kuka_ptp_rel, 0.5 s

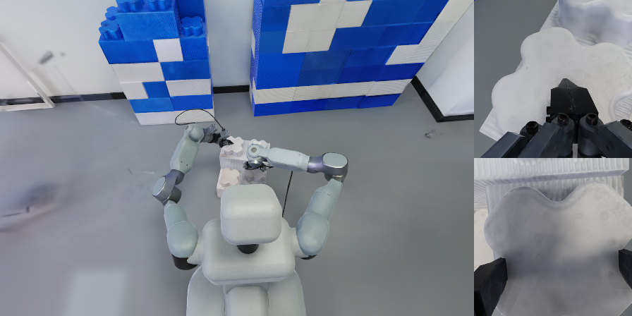R joints 23 57 -70 98 158 -9 76, 500 -100 331, 21 -6 -98, -21 -98 2, 87. L joints 3 -68 19 -49 -9 19 66, 681 20 355, 20 -69 -70, -97 -23 -5, 0. Camera -178 48 1620, 51 -3 -86, -6 -100 0

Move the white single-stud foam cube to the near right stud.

R: PTP_REL {A1 -0.10, A2 -0.13, A3 0.06, A4 -0.14, A5 -0.05, A6 -0.12, A7 -0.34}
R: GRIP(80.3)
L: PTP_REL {A1 0.00, A2 0.05, A3 -0.01, A4 0.00, A5 -0.01, A6 -0.04, A7 0.03}
